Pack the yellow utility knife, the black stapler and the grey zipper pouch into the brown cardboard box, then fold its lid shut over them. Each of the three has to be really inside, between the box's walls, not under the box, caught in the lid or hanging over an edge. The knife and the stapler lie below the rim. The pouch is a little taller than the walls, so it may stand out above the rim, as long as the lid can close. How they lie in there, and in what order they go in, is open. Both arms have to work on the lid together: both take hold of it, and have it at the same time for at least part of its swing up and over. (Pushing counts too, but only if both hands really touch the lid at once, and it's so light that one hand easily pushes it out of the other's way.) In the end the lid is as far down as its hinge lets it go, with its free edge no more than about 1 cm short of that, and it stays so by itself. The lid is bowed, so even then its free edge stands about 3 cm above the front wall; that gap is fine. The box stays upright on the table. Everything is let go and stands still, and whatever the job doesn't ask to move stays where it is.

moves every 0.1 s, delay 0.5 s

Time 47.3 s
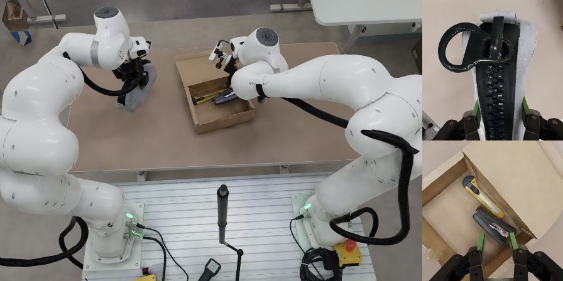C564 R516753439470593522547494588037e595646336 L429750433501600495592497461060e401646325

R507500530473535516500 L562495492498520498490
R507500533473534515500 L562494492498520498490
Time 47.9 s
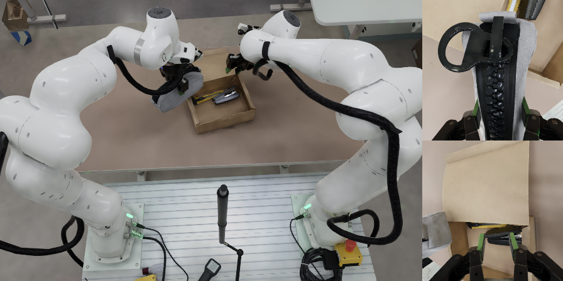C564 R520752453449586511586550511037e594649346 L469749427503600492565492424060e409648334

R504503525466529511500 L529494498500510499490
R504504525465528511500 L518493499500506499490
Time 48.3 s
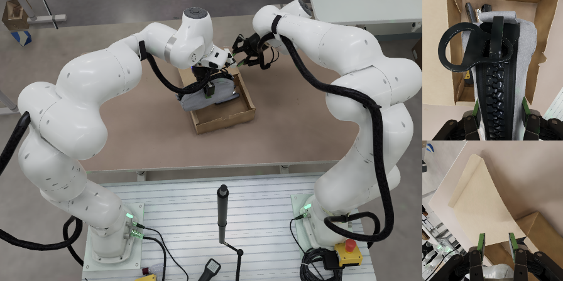C564 R523753465438578505568557453037e593653358 L493749424503599489541489410060e416651342

R503505518462525508500 L498495500
R503506517461524508500 L498495500
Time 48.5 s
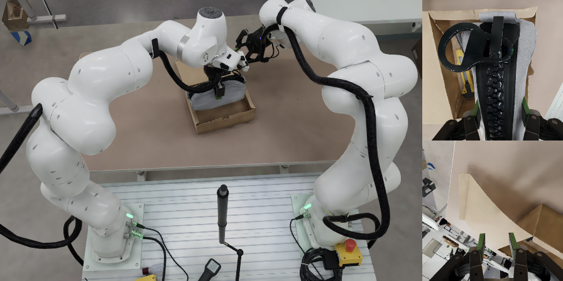C564 R525754472431573501543542420037e593657365 L505749422503599488529488405060e420654347

R502507514459522507500 L498495500
R502508513459521508500 L498495500
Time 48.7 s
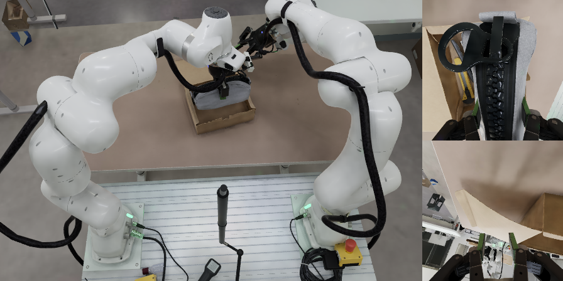C564 R526755477426567497522520405037e594661371 L508749422504599488526487404060e422655348

R502509511458519507500 L498496500
R501509509458518506500 L499498499
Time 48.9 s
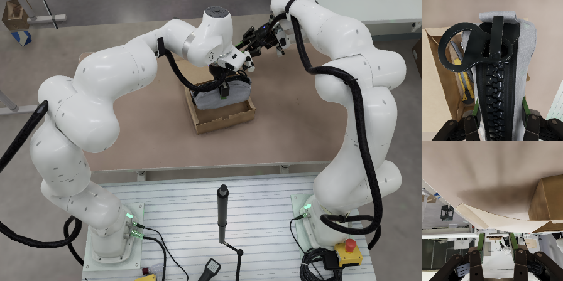C564 R527756480422562495506500400037e594665376 L508749422504599488525487404060e422655348

R500509508458515505500
R500509506458514505500
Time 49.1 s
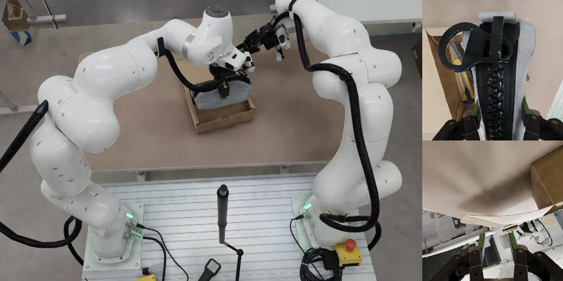C564 R528758484417555491485462409037e595670382 L508749422504599488525487404060e422655348

R500508504465511504500
R500507503473508503500
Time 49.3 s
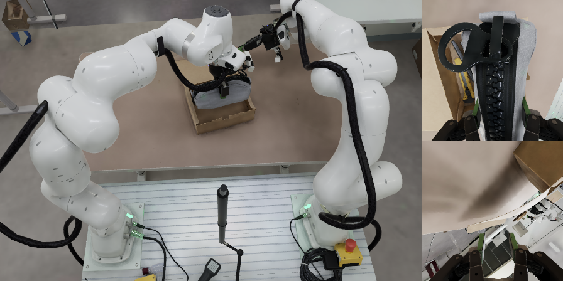C564 R528760485414549489476441423037e596674386 L508748422503599488525487404060e422655348

R498503501483504502500
R499501501491502502500
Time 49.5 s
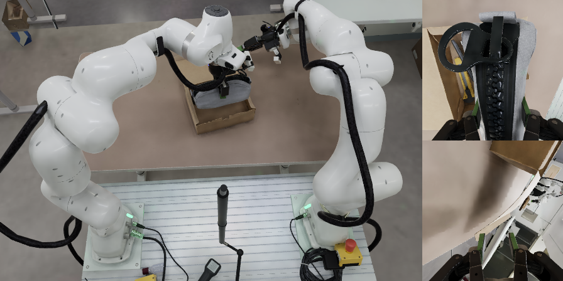C564 R529763487410540486469415457037e597681391 L507748422503599488525487404060e422655348

R500499502496501501500
R500498501
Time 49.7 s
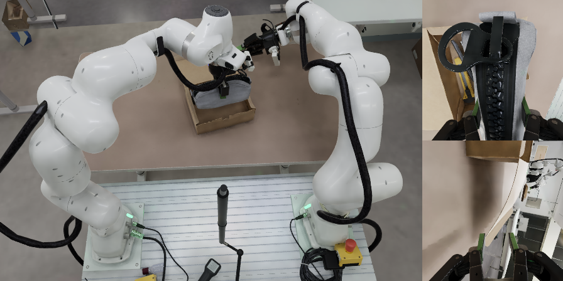C564 R529765488408535484468407481037e598685393 L507748422503599488525487404060e422655348

R499498501
hold
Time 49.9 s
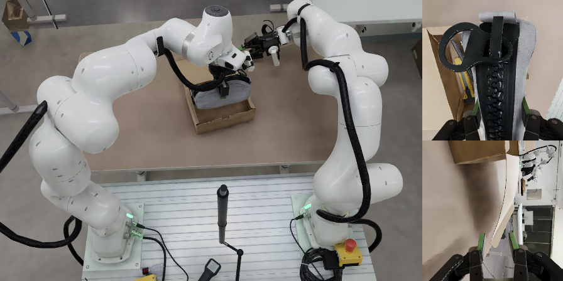C564 R529768488406530483469405506037e599688395 L507748422503599488525487404060e422654348

hold
hold
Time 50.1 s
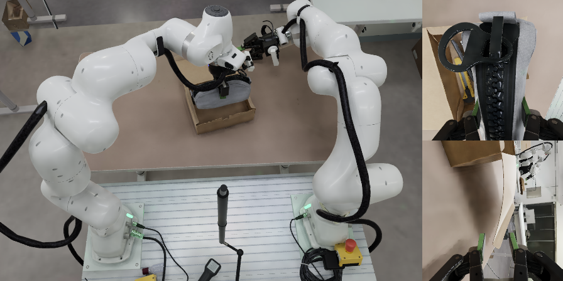C564 R529769488406528483470405511037e600690396 L507748422503599488525487404060e422654348

hold
hold
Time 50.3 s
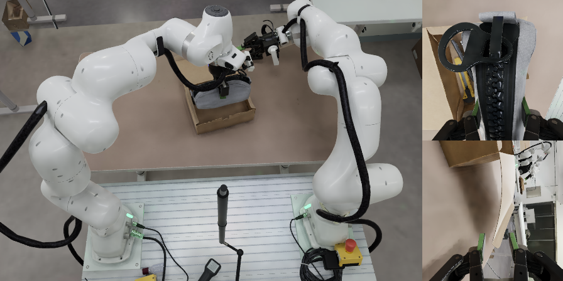C564 R529768488406528483470405512037e600690396 L507748422503599488525487404060e422654348

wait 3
L500510498500499500490
L501520496500498501490
L502533494
L504538493
L503537494
L502533495
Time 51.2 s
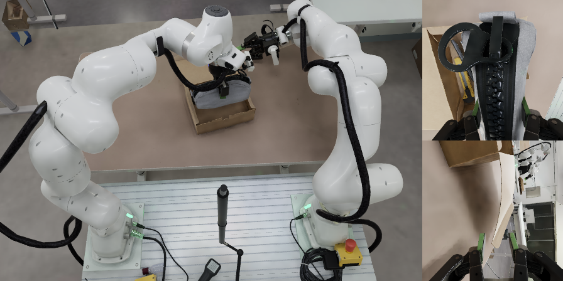C564 R529768489405528482470405512037e600690396 L507748422503599488525487404060e422654348

L502524497
L502520498
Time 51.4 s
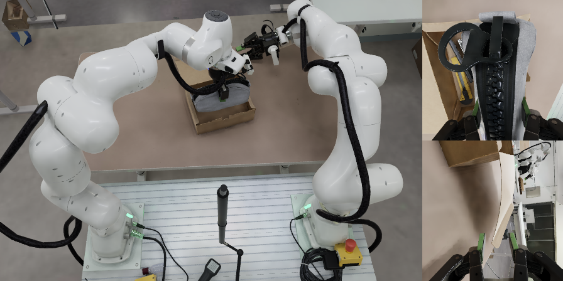C564 R529768489405528483470405512037e600690396 L507751421503599488527487404060e422655348

L501516500
L501516501
